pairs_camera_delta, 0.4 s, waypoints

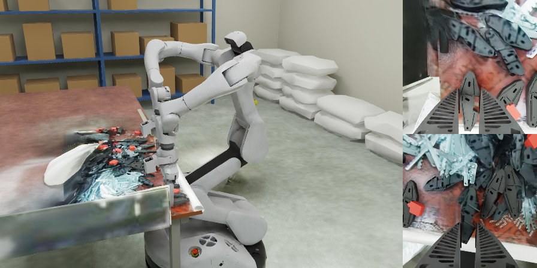R -201 129 1858, -2 95 32, -43 -30 85, 32. L -136 280 1564, 0 94 34, -34 -32 89, 44. Base. Camera 828, 0 -94 -34

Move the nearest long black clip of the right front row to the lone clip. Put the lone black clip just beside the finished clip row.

R: position x=+12 y=+39 z=-1 rotation rx=+0.6 ry=+1.2 rz=-0.4 grip=-6 | L: position x=+1 y=+11 z=+4 rotation rx=-0.2 ry=+0.1 rz=+0.7 grip=-5 | base forward=+0 left=+0 turn_left=+0.0
